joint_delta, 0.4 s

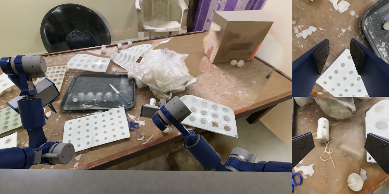R joints -69 105 42 -98 -31 98 51, 524 -75 88, 67 -12 -73, -19 -98 -1, 85. L joints -119 -102 89 -109 29 130 -44, 478 459 108, 10 18 -98, 87 -50 0, 36. Torso joints 205. Base. Camera 116 -1 657, 65 1 -76, 1 -100 0

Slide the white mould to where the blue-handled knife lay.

R435503504445367628612501 L500500500500500500500501 B500500500
